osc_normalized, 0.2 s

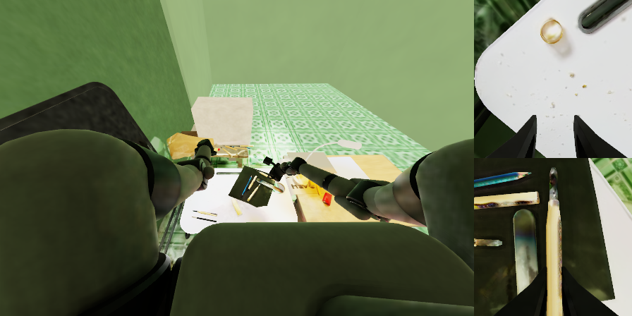R 552 -148 49, 26 39 -88, 82 -57 -1, 11. L 578 258 75, 1 0 -100, -60 -80 0, 31. Base. Camera 64 58 726, 69 0 -72, 0 -100 0

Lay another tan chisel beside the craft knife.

[-0.053, 0.111, 0.047, -0.013, -0.010, 0.039, 1.00, 0.000, 0.000, 0.000, 0.000, 0.000, 0.000, 0.32, 0.000, 0.000, 0.000]
